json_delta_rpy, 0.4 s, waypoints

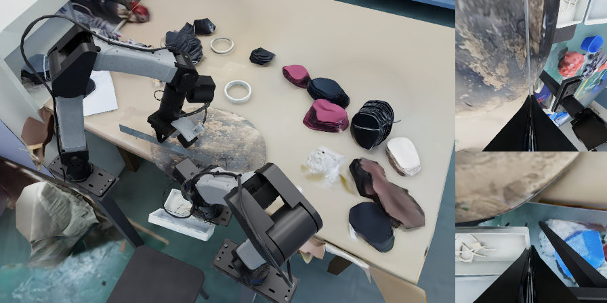R 85 -121 -3, 16 -2 -99, 15 -99 4, 3. L 184 117 78, -36 18 -92, -93 -2 36, 2. Camera -193 -319 869, 46 27 -85, 49 -87 -1

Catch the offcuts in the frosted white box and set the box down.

{"right": {"position": {"x": -4.9, "y": 8.7, "z": 50.0}, "rotation": {"roll": 1.0, "pitch": -0.5, "yaw": -0.4}, "grip": 0.00}, "left": {"position": {"x": 47.1, "y": -2.0, "z": -10.0}, "rotation": {"roll": 4.9, "pitch": 1.4, "yaw": 4.7}, "grip": 0.00}}
